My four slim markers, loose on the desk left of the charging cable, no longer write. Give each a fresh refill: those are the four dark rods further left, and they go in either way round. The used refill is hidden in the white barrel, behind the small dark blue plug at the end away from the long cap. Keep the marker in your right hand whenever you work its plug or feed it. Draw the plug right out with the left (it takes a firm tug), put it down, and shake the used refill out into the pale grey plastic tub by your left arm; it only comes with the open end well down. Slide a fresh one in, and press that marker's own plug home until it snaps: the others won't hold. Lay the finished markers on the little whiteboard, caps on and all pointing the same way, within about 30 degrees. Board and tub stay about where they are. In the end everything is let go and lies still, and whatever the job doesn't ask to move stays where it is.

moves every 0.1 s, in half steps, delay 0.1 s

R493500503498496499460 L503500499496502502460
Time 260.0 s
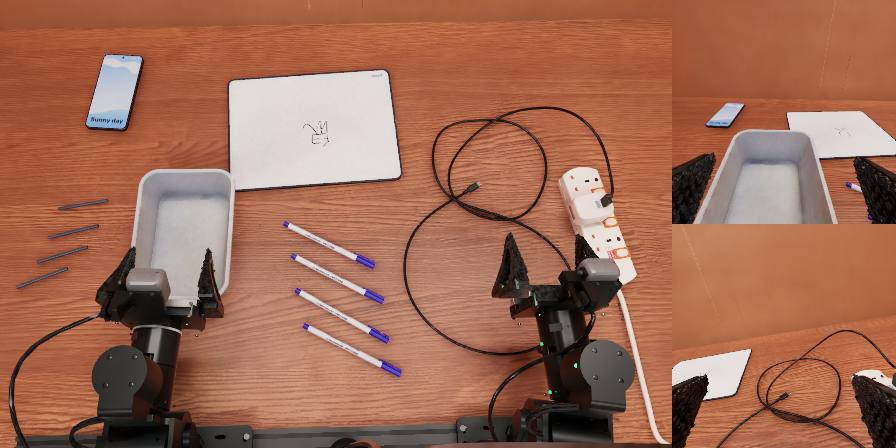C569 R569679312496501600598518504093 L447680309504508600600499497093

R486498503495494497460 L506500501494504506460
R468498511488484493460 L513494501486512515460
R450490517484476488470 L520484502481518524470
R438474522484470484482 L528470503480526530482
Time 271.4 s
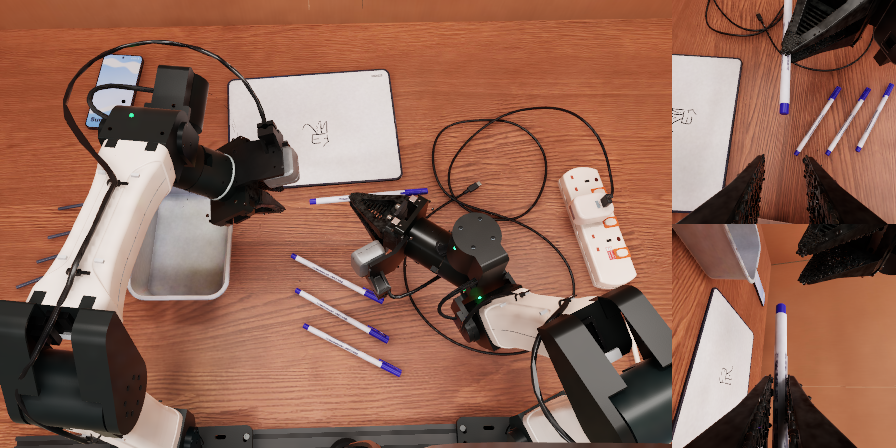C569 R506687329419510558498401514008 L483682326564577504510497401024

R504468500513496501493 L510492503
R503470499512498503493 L507494504
R503470502511498502493 L505494503
R503470502510498503493 L506496501
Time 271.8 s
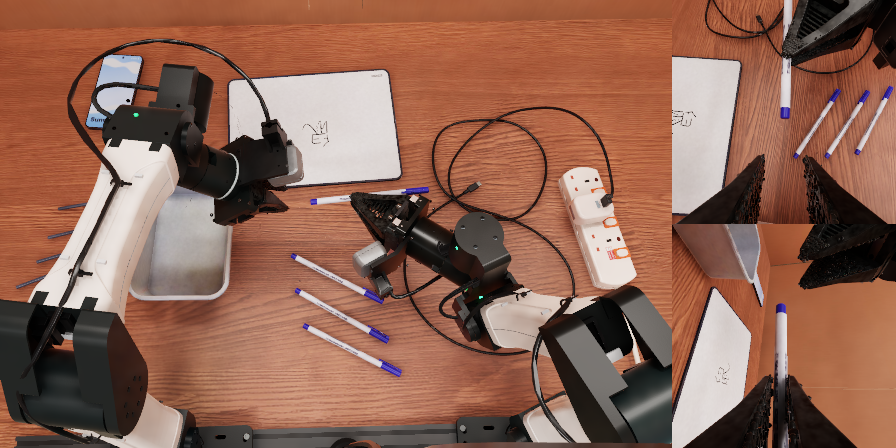C569 R506686328419509557497401512008 L484682326564577504510497401024

R503474502508498502493 L506496501
R499484502 L503496502
R499488502 L502496501
R498492503
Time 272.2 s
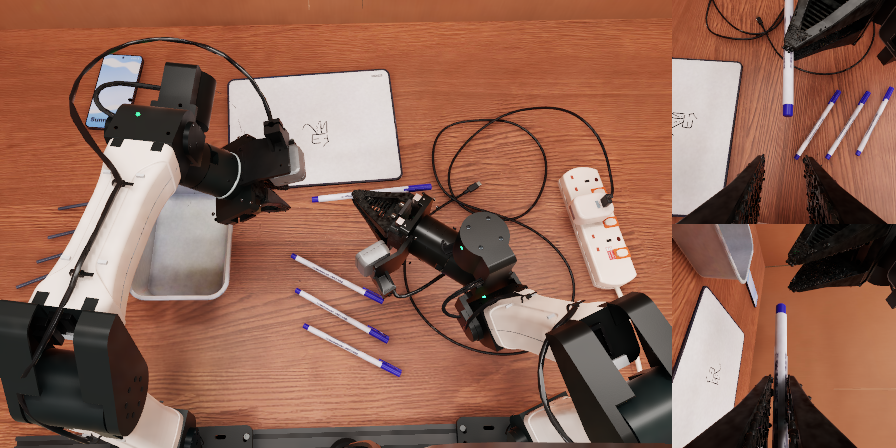C569 R507684328418506557498400509008 L485681327564577505510498400024

R500494504
R500494504
R500494504
R498494503
R498494503
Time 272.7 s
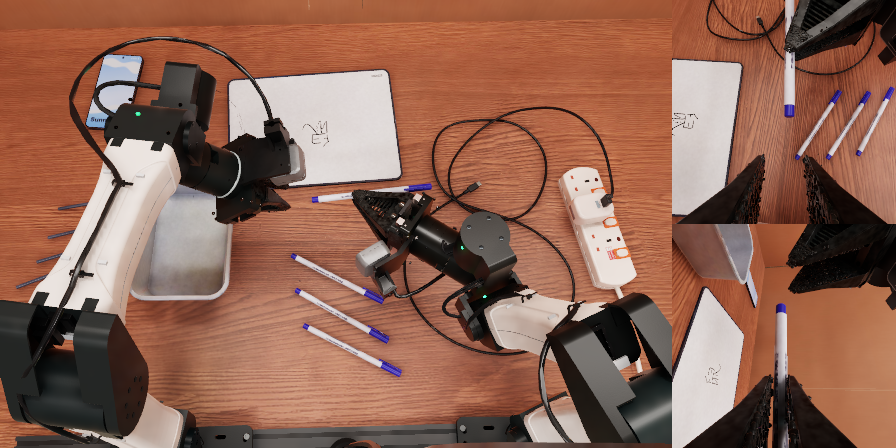C569 R507683328418506557498400508008 L485681327564577505510498400024

R498496503
hold
hold
hold
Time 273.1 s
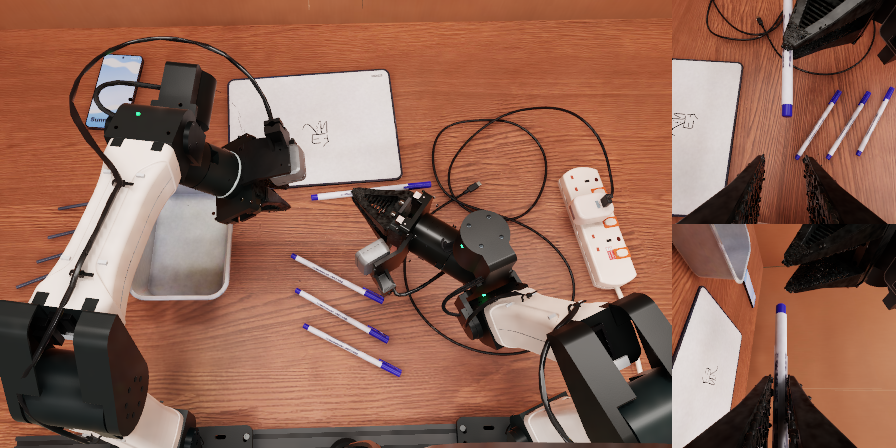C569 R507683329418506557499400508008 L485681327564577505510498400024

hold
L509502501
L516506500
L525508501
L523512500497498498500
L521514496
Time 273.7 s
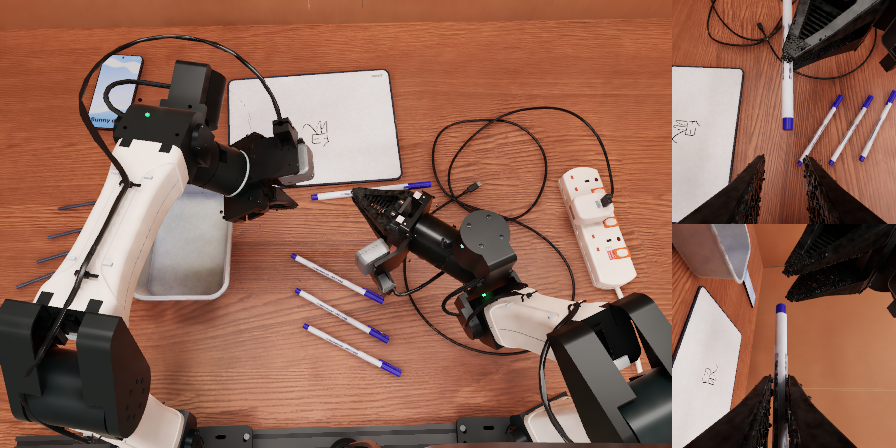C569 R507683329418506557499400508008 L488681327564577505508500400024

L512516495494498499500
L511518493494498499500
L513518494494498499500
L512520491493500500500
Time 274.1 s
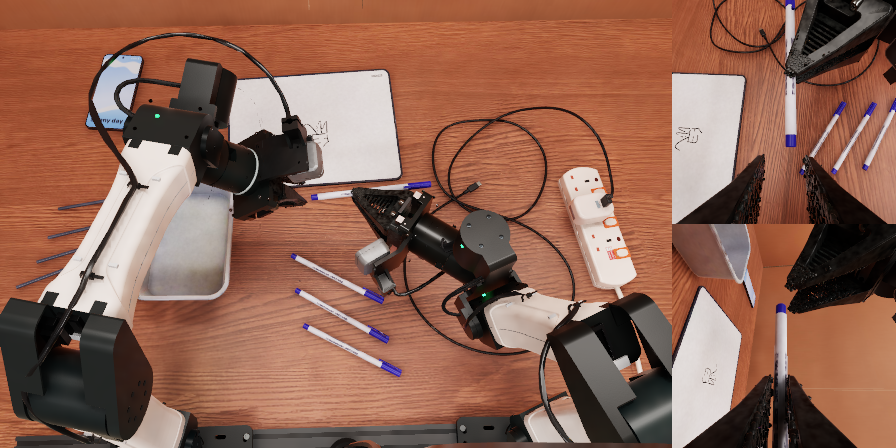C569 R507683329418505557499400508008 L491681328565576507509501400024

L512520488490500501500
L512522491493498500500
L509520493493498500500
L502522492492498502500
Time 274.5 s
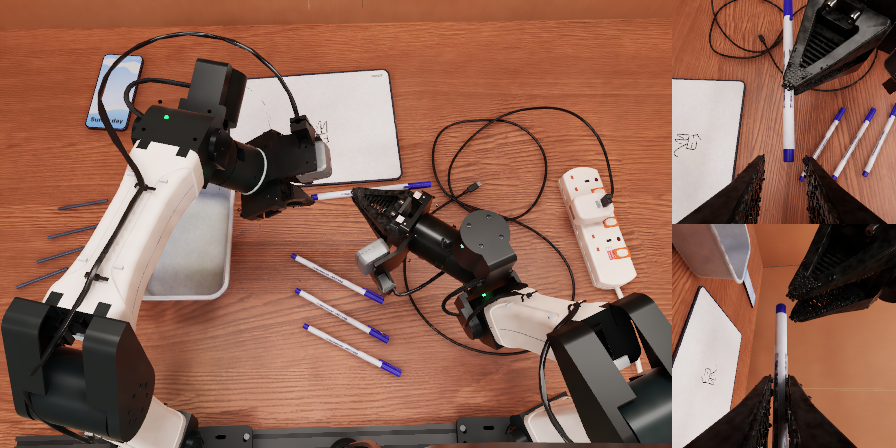C569 R507683329418505557499400508008 L493680328565575507509501400024

L496524491492498502500
L496524491492500502500
L496524491492500502500
L496524491492500502500
L496522491492500502500
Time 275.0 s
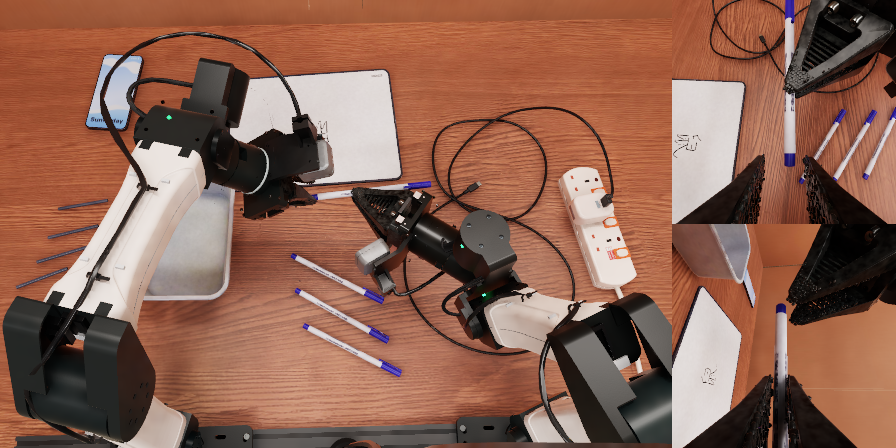C569 R507683329418505557499400508008 L494681328565576506509500400024

L497516493
L498508496
L498504496
hold
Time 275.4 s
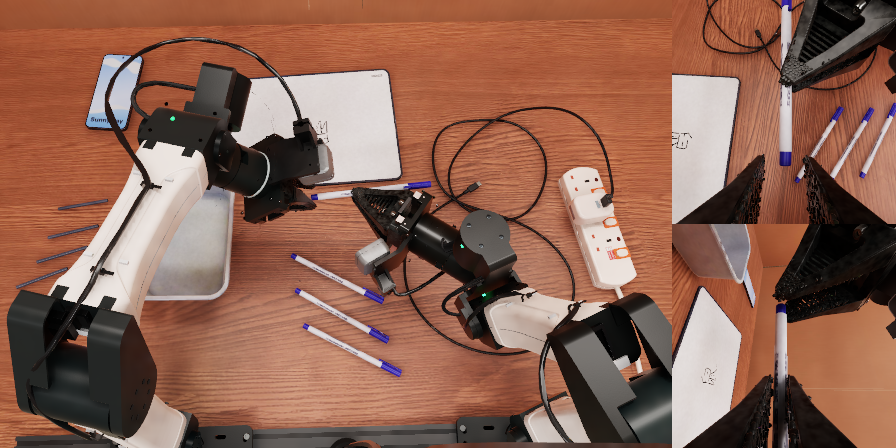C569 R507683329418505557499400508008 L494683327565576504509498400024

hold
hold
hold
L499498502502500501495
L499498502502500501495
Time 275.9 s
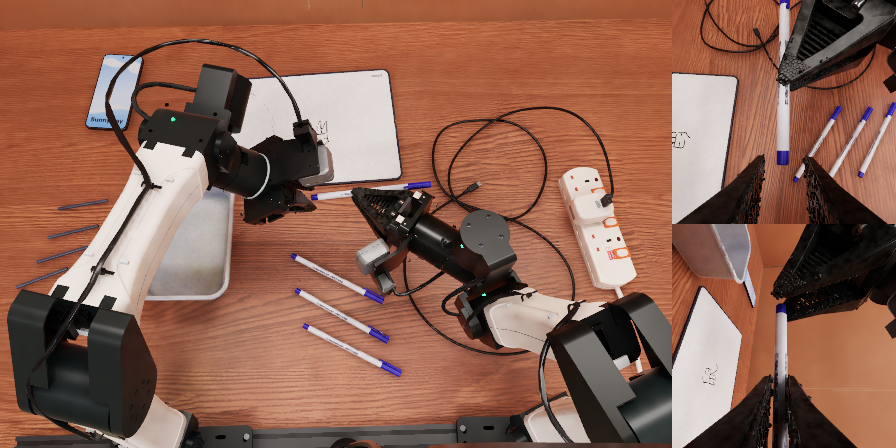C569 R507683329418506557498400508008 L493683327565576504509497400023

L499498502500500500490
L499498502501500498490
L501498503503500499492
L502498501503500499494
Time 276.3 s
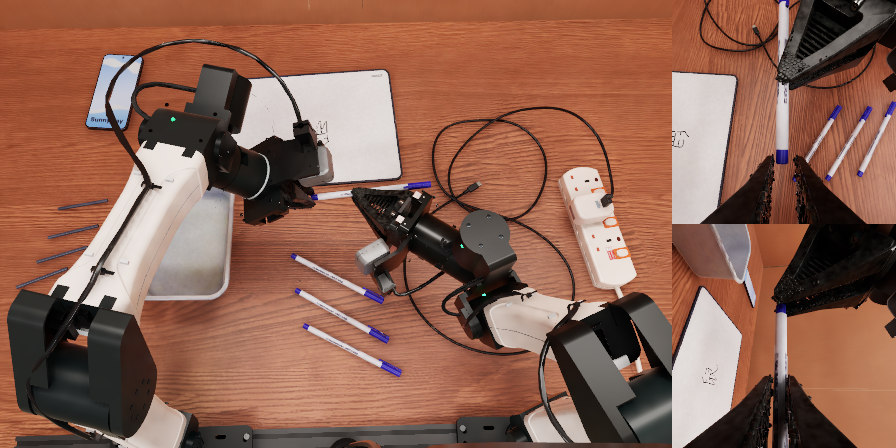C569 R507683329418506557498400508008 L493683327564577504509497400010

L502498501501500498495
L502498501501500498495
L503498499501500498495
L503498499501500498495
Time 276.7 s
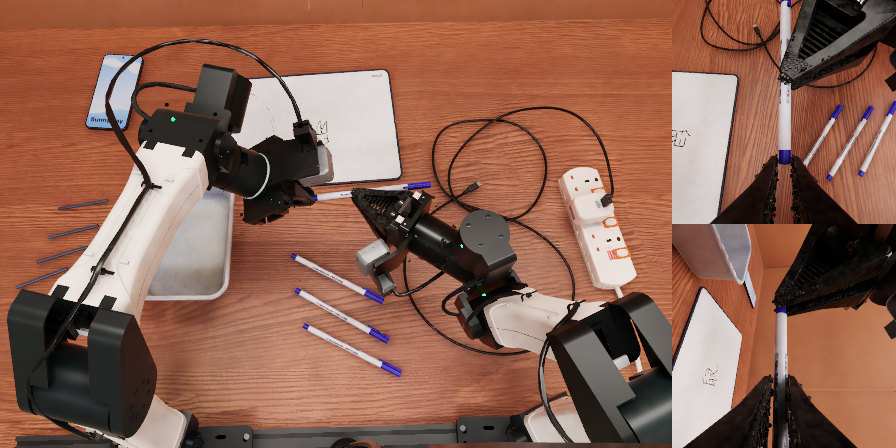C569 R507683329418506556498400508008 L493683327564577504510497400007

L494496499501500498505
L485496498
L477496496
L471496494
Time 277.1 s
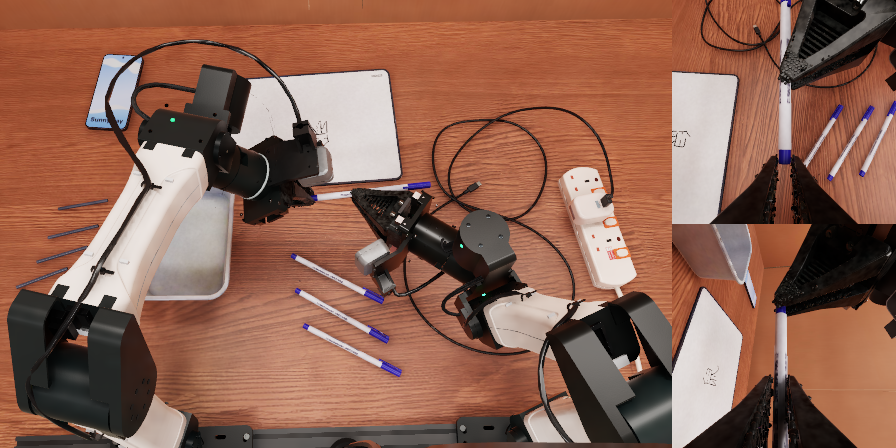C569 R506683329418506556498400508008 L493684327565576504509498400007

L463496496
R505500503 L454496498
R507500504 L449498500504500505500
R512502507 L442498503508500507500
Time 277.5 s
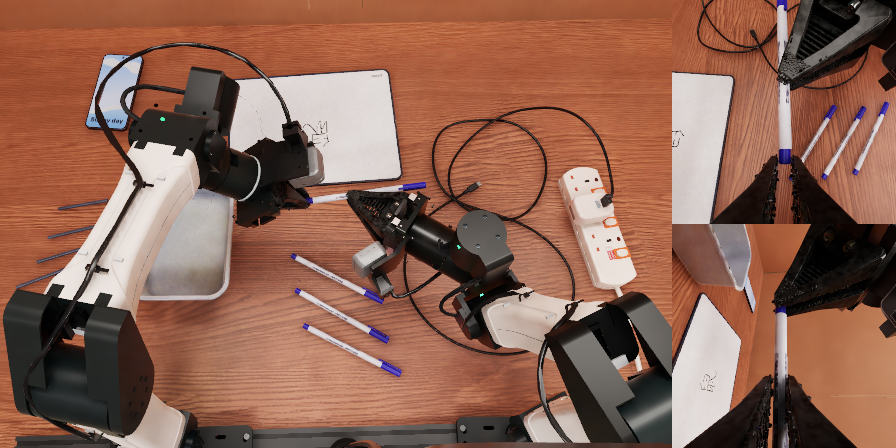C569 R505682327416505554498400507008 L491683326568574501509494401007

R515504509497508501493 L437502504508500510500
R520508510497510501493 L431504506512500512500
R524510514496512500493 L436506511511498516500
R528514516496514500493 L432508513512496519500
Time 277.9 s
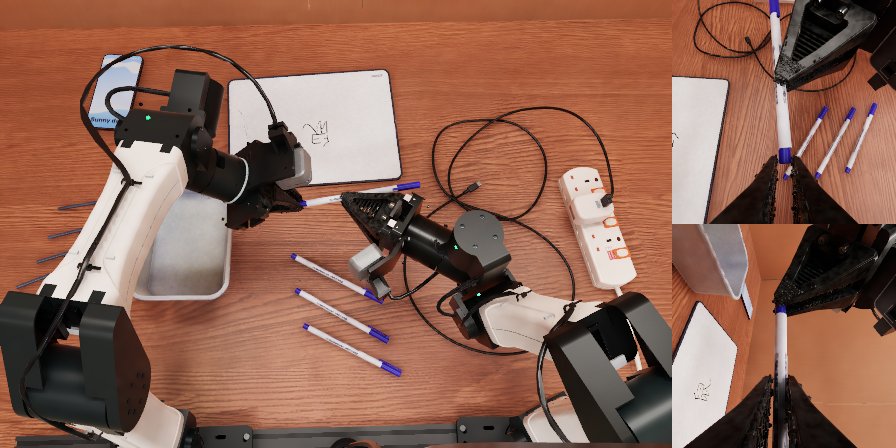C569 R503681326414504551499400505008 L489682324572570499506492400007

R529514517494514499493 L426510514511494521500
R531516518494516499493 L424512515511494521500
R533518519494516499493 L421514516512494523500
R536520521492518498493 L417516518512494526500
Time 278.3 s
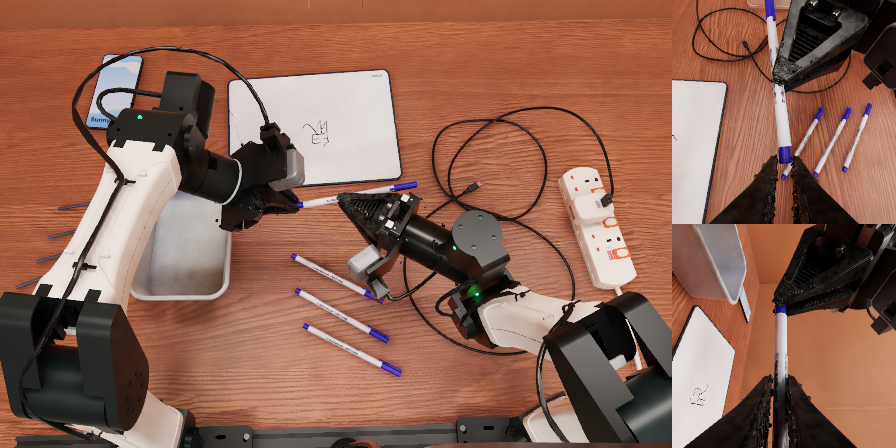C569 R502680326413503550499400504008 L488681323574568498505492400007

R538520522492518498493 L419518519512492526500
R540522524492520498493 L418518521511492528500
R541522525492520498493 L415520522510490529500
R541524525492520498493 L417520523510490529500
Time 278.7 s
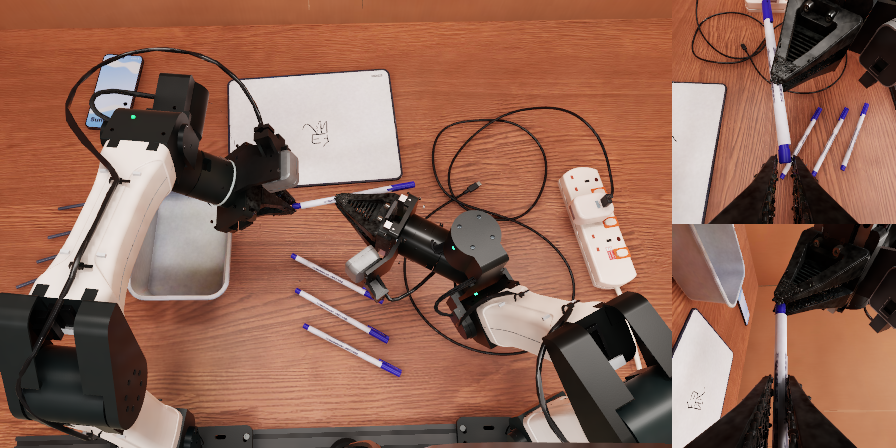C569 R501680325413502549499400504008 L486680323575567498504492400007

R539522521492518498493 L427520522513492529500
R534522518492516498493 L448516513510496527500
R532522517492516498493 L449516512508494526500
R532520517492516498493 L449516512505494526500
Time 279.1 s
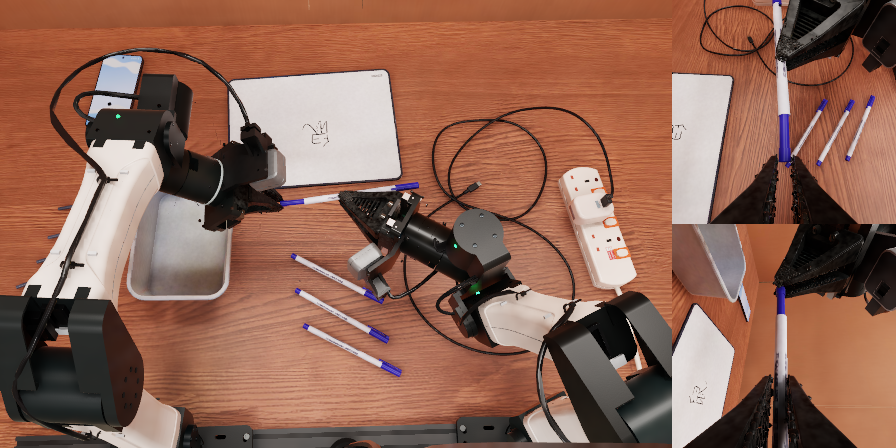C569 R502680326414503550499400504008 L483681324574568500505494400007

R532520517492516498493 L452516511505494526500
R530520516494516499493 L453514512506494525500
R530518516494516499493 L453514512506494525500
R523516509496512500493 L468508507505498519500
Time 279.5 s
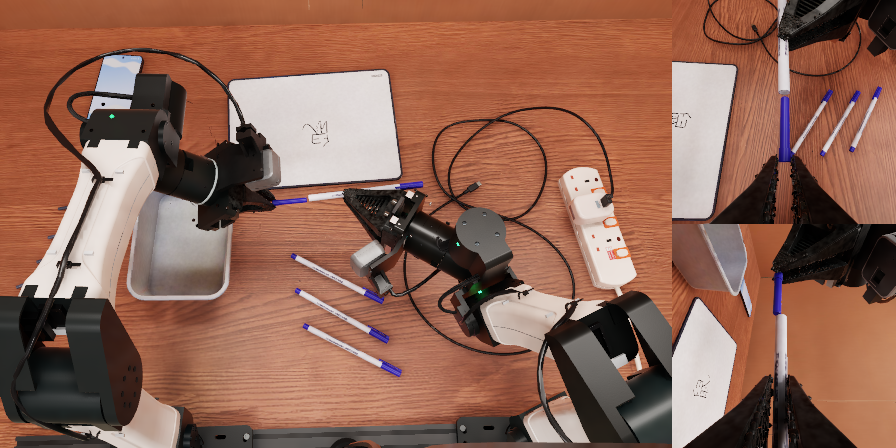C569 R505681328416503554499400505008 L479683325569572502508496400007

R509518493494504499493 L489496503505500508500
R501514491 L500488504
R498506492 L502486504
R497502493 L505484503
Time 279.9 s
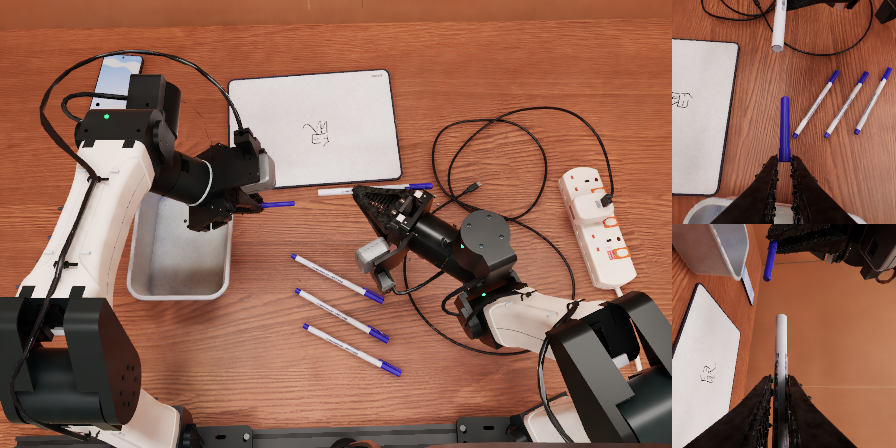C569 R507682329419505558499400507008 L475685325564577503509496400007

R496500495 L505486503
R496500495 L505490503
R498500496 L505494503
L504494500
